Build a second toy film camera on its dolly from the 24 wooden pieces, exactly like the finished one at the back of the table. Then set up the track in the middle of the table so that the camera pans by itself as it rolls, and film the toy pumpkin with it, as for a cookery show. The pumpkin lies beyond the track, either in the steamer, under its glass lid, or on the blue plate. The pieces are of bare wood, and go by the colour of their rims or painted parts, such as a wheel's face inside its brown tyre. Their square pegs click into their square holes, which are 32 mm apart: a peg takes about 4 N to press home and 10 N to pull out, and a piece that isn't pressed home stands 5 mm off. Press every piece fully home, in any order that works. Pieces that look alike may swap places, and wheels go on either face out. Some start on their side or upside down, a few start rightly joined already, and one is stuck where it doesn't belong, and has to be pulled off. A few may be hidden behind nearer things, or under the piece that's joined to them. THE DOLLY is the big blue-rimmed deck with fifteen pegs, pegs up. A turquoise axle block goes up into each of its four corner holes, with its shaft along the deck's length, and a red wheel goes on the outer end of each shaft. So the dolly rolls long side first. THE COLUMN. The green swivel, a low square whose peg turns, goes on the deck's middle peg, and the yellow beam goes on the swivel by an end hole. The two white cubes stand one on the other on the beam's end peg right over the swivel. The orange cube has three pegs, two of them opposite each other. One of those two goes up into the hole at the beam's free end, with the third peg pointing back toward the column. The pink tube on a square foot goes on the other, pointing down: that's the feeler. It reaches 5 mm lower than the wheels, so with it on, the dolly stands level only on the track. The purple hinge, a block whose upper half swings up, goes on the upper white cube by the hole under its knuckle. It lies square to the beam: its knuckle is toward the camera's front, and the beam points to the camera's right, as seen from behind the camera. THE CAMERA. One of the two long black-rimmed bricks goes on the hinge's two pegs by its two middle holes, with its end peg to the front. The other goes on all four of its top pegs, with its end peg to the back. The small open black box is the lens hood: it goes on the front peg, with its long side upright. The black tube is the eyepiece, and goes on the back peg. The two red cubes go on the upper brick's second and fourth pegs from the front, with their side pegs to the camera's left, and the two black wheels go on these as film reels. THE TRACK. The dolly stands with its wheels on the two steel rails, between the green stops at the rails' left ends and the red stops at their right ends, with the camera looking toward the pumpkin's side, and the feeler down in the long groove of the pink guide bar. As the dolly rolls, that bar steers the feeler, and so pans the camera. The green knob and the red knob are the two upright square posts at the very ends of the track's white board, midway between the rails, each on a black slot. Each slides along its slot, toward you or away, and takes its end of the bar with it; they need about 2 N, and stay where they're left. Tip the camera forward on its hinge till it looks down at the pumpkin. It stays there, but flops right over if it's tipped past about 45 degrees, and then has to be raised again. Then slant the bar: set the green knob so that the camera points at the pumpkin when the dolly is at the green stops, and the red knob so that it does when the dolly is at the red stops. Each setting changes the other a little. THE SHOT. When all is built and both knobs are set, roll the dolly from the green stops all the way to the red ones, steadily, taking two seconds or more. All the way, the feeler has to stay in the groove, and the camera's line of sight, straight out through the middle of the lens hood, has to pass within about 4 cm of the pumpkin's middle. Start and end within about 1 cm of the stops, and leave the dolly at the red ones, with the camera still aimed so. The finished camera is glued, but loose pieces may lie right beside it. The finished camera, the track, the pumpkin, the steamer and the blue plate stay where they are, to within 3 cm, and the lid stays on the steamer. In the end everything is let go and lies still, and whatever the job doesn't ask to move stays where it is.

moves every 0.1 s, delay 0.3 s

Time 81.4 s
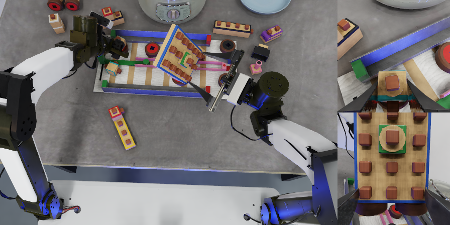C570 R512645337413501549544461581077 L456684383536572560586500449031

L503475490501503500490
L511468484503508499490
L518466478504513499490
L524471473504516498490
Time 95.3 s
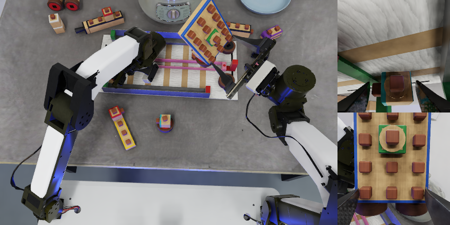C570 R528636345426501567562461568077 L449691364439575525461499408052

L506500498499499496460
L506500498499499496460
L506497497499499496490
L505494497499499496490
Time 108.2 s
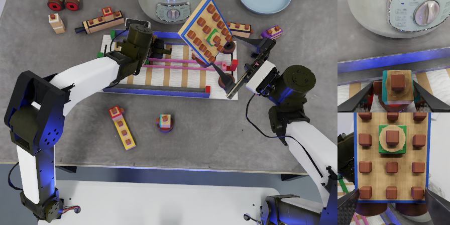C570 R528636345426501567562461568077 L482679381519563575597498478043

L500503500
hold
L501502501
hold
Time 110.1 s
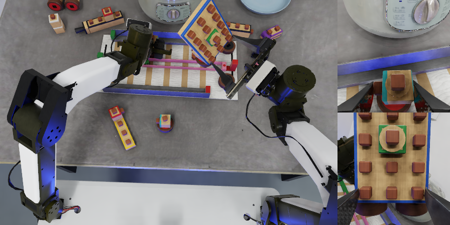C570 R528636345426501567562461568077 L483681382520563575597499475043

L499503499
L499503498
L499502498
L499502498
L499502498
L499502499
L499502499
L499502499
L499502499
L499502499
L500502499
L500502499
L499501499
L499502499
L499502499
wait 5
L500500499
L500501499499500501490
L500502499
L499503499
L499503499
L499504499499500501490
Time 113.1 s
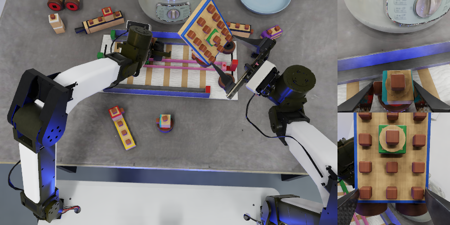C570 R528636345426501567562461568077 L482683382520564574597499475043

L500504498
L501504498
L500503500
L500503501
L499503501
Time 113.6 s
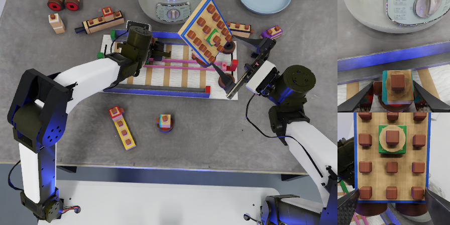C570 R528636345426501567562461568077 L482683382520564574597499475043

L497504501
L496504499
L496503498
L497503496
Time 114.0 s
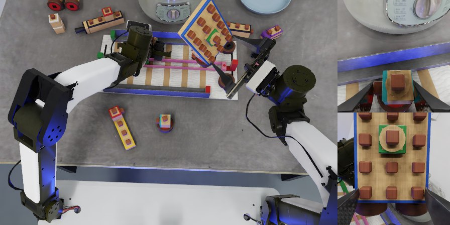C570 R528636345426501567562461568077 L482683382520564574597499475043

L499501495
L501499496
L503499496
L504499498
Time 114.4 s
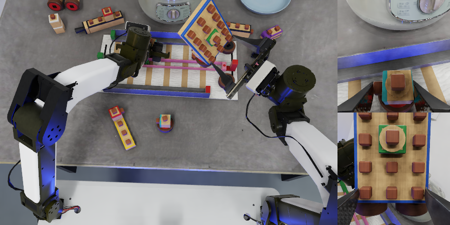C570 R528636345426501567562461568077 L481684382519565574597500475043

L505499500
L502499501
L500500502
L499503500498499500490
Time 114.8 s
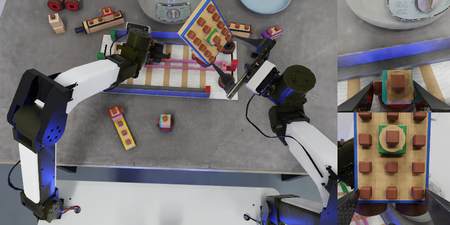C570 R528636345426501567562461568077 L481684381519565574597500475043

L499505498
L500505498498500500490
L499507497497500501490
L499510496496500501490
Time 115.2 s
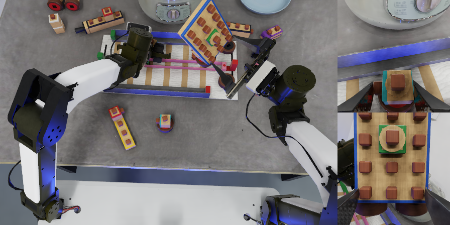C570 R528636345426501567562461568077 L482684381519565574597500475043

L498511495496500501490
L498514495495500502490
L498516493495500502490
L497516493495500502490
L497518492494500503490
L496521491493500503490
L496521491493500503490
L496521490493500503490
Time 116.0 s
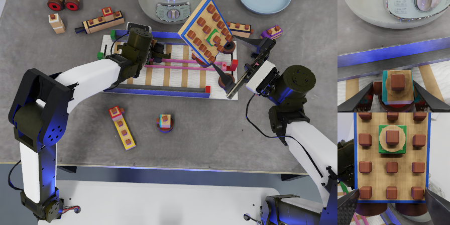C570 R528636345426501567562461568077 L482685381519565573597500475043

L496523489492500503490
L495524489492500503490
L495526488491500504490
L495529487491501504490
L494530486490501504490
L494532486490501505490
L500500500500500500490
L500500500
L499505498
L499505498
L499505498498500501514
L499505498498500501511
L499505498498500501509
L499503499
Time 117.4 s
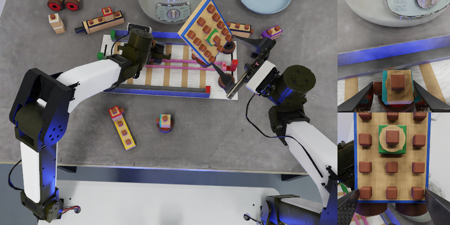C570 R528636345426501567562461568077 L482686381519566573597500475043

L500503499
L500502499
hold
hold
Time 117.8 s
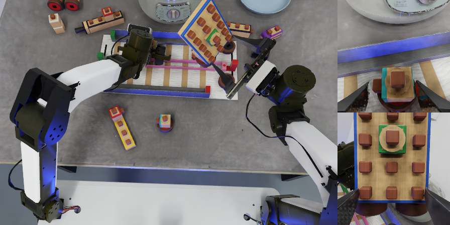C570 R528636345426501567562461568077 L482687380518567572597500475053

L500499500
L499498499
R495502497499503500490 L498494497501500500500
R491505494498506499490 L498491495
R486509489496511499490 L498485491
R484512488494515498490 L497482487
R481514486493518498490 L495479483
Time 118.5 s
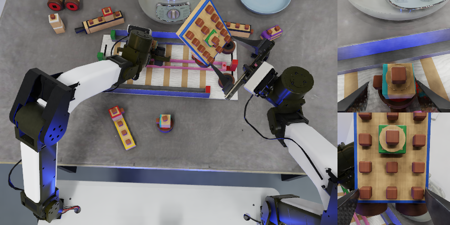C570 R526636344427501569563461567077 L481687380518567572597501475053

R481516485492520498490 L494478481
R481517484492521498490 L488473487501498499500
R482516484492521498490 L484469493
R485513486493520499490 L480468501500497499500
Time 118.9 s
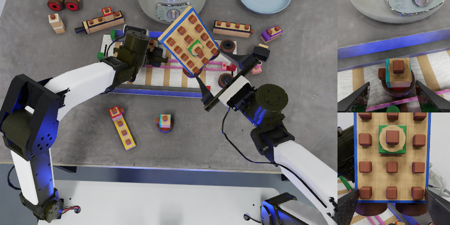C570 R517641337440509579572464559077 L479681375519567572597501474053

R488511489494518499490 L478468507499497499500
R490507491495516500490 L480470508
R489507490495515500490 L482468507499498499500
R488508489495515500490 L483466507499497498500
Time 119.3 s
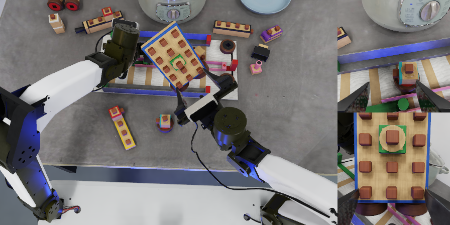C570 R508648330459520589582466545077 L473670373517566573597500477053

R489509489495515500490 L482464507500497498500
R496505494497511500490 L489477503
R497504495498510500490 L492476498500497498500
R495505494497511500490 L494468495499496497500
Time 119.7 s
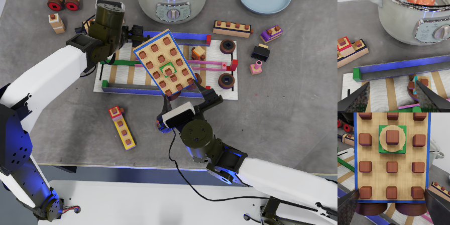C570 R502651326473525593588467535077 L467660377516567573598499480053

R493507492497510499490 L493461495500494496500
R497506494498509499490 L496461489501493495536
R500503497499508499490 L498466483500492496536
R501501498499507499490 L500466481500492496522
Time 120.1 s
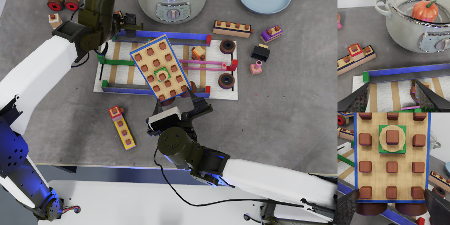C570 R498654323484531594591468526077 L463648378515567573599495484053

R503500499500506499490 L503466478501492495505
R505500501501504499490 L502468475501491495500
R505499502502503499490 L503468473502491495500
R505498502502503500490 L501478483502494496500
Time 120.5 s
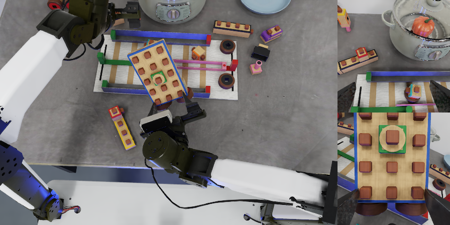C570 R495655321490534594592468521077 L463635373512566574599490493087

R505498502502503499490 L500480482502494496500
R505499502501503499490 L501477476502493496500
R505498502501503499490 L502470470503492495500
R505498502501503499490 L500477481503494496500
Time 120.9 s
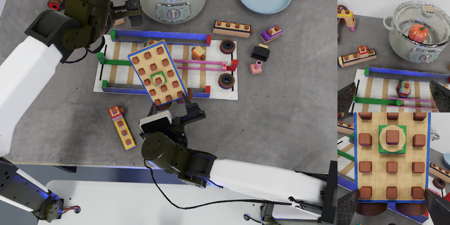C570 R495656321490534594592468521077 L464626365509564576599485501088

R504498502502503499490 L500484479502494496500
R504498502502503499490 L504486472502494495500
R504497502502503499490 L507482467503494495500
R505498502502503499490 L509489468503493495500
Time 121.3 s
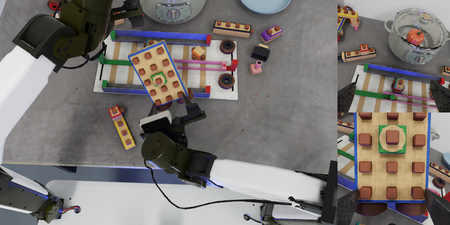C570 R496656321491534594592468521077 L466618356507562578598480507088

R505498502502503499490 L512497467503493496500
R504498502502503499490 L513500468503494496500
R505498502501503499490 L514503470503495496500
R505498501501503499490 L516507472502495497500
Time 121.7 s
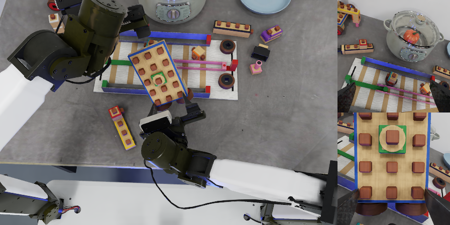C570 R496656321491534594592468521077 L470613345506559581596474512088

R505498501501503499490 L517509473502496497500
R504497502502503499490 L509506483502496498500
R504497502502503499490 L507508488501496499500
R504496502502503499490 L508508490502497499500
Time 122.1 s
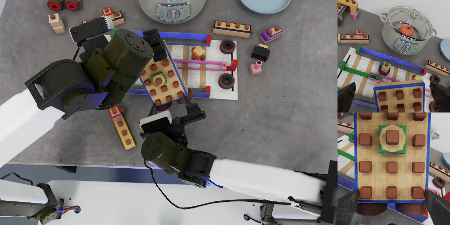C570 R496656321491534594592468521077 L478616333506557582594470514088

R504497502502503499490 L510511489
R504497502502503499490 L507507492502498499500
R504497502502503499490 L503502496502497499500
R504497502502503499490 L502502499501497499500
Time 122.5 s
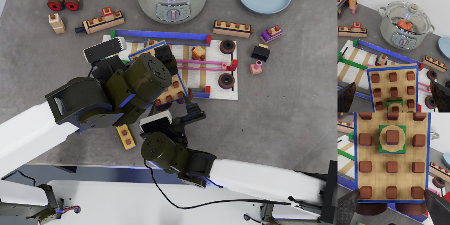C570 R496656321491534594592468520077 L482620327505556583594469515088

R504497502502502499490 L502504500
R503498501 L502503500
R502499501 L502503500
R502500500
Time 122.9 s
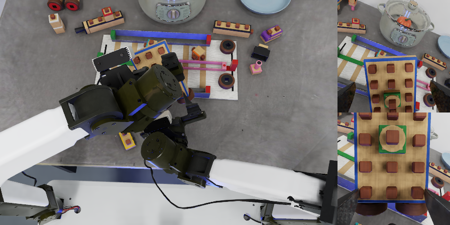C570 R496656321492533594592467519077 L485622326504556583593468517088

R502500500 L499501502
R502500500 L498501505
R502500500 L497501505
R502500500 L497500502
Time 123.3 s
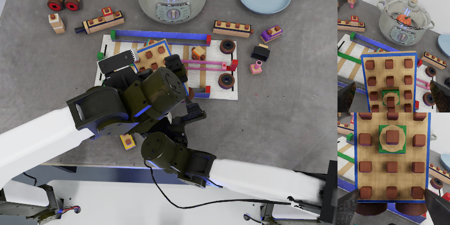C570 R496655321492533594593467519077 L486624326504556583593467517088

R502500500 L498499500
L498499500
L498499500
L498499500
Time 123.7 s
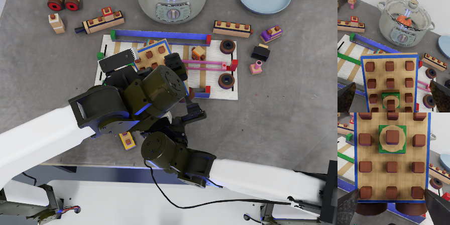C570 R496655321493533594593467519077 L486625327504555583593467518088

L498499500
L498499499
L498499499
L498499500
L498499500
L498499499
L498499499
L497499500
L498499500
L498498500
L498498499
L498498499
L498498500
L497498500
L498498500
L498498499
L498498499
L497498500
L497498500
L498498500
L497500502
L497501505
L496504511502500500500
L496506514
L497503510
L498500508
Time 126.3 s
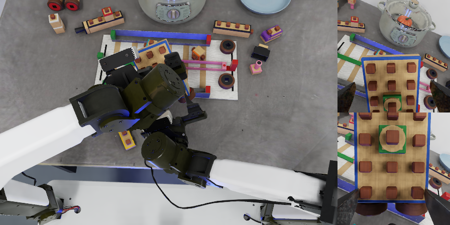C570 R497655321493532594592467518077 L486626329504555583593467518088

L498502507
L498503508
L499502507
L499502506
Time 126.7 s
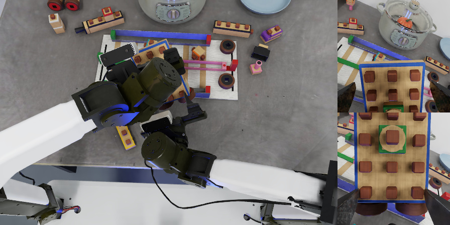C570 R497655321493532594592467518077 L486628333504554584593467517088

L499503506
L499504506
L499502504
L500500502
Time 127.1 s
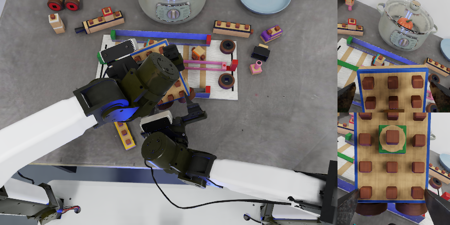C570 R497655321493532594592467518077 L485630336504554584593466517088

L499499500501500500460
L499499500500500500460
L499499500500500500460
L498499500500500500460
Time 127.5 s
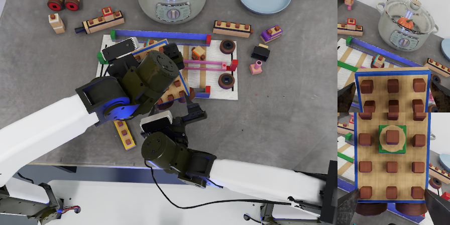C570 R497655321493532594592467518077 L486631337504554584593467517083

L498498500500500500460
L498498500
L498499499
L499498499
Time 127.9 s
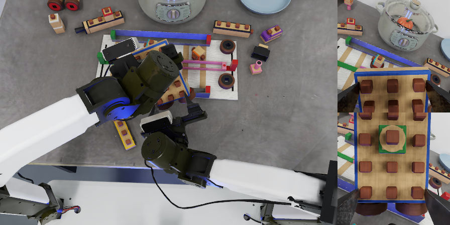C570 R497655321493533594592466518077 L486631337504554584593466517077

L498498500
L498498499
L498498499
L498498500
L498498499
L498498499
L498498499
L498499500
L498498500
L498498500
L499499499
L498499499
L498498500
L499499500
L498498499
L498498499
L499499499
L498498500
L498498500
L499499499
L498499499
L498498500
R500500500500500500514 L499498500
R500500500500500500512 L499499499
R500500500500500500509 L498498499
R500505499 L498496501
R500505499 L499495501
R500505499 L499495501
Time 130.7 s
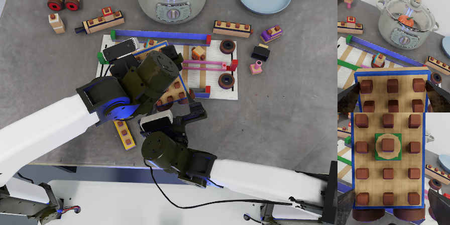C570 R497654321493531595593468517086 L486632337504556583593467517077

R500505499 L499494501502499499490
R500505499 L499494501502499499490
R500505499 L499494501502499499490
R500505498 L499494501502499499490
R500505497 L499494501502498499490
R501504494 L499494502503498499490
R502503491498499498500 L498494502503498499490
R503500485 L499494502502499498490
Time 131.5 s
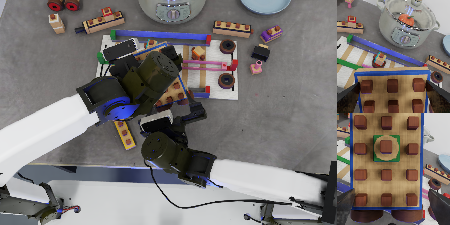C570 R497654321493531595593468517087 L485632337504556583593468517077

R503497481 L499495501
R503495481 L498494501502499498490
R504495483 L497492502
R504497488 L490486507502496498490
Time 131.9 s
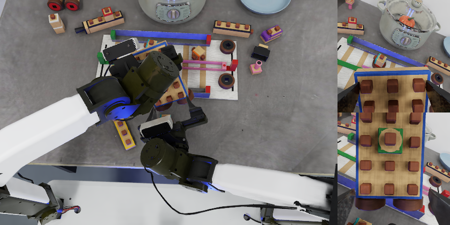C570 R496654317492533594592467519087 L485632337504555583593468517077

R503498492 L483480511502494498490
R502498498 L477474514502492498490
R501498502499499500500 L473474514502492499490
R501499504 L475478512501492499490
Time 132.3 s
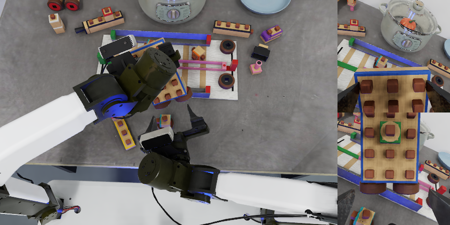C570 R497653311492533594592467519087 L484631338503555583593468518077

R499500508498496500500 L475478512501492500490
R498501512498493500500 L474477514501492500490
R497500514498491500500 L473476514501491500490
R494502523496487500500 L473476514500491500490
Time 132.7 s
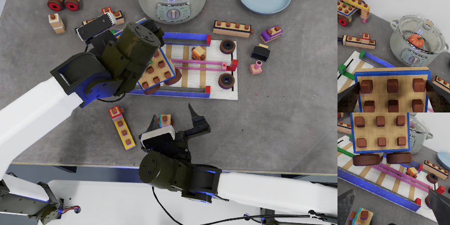C570 R498652312492533594593467519087 L474621344495554584590466527077

R493504532495483501500 L473477513500491500490
R494503522497486501500 L482485508501494500490
R492504520497484501500 L488491505501496500490
R493508527496482501500 L492492504
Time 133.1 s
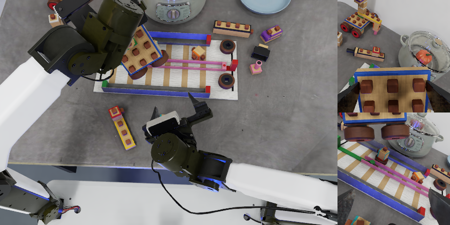C570 R498652320482537591590470530087 L465612351486554583587466537077

R494508523496485501500 L493492503501498499490
R491509522496484501500 L496495502
R491509528496482502500 L499498501
R493507524497485502500
